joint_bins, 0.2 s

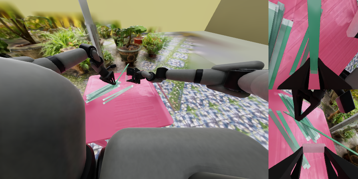R joints -61 35 -74 -99 21 2 -15, 521 105 148, 33 82 -47, 83 -1 56, 43. L joints -55 55 -43 -93 67 77 -31, 493 213 117, 0 -45 -89, -44 -80 41, 16. Torso joints 280. Base. Camera 67 62 500, 69 -1 -73, 0 -100 1

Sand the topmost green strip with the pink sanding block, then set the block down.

116 138 119 113 144 155 121 0 127 112 128 136 128 135 146 0 128 128 128 128
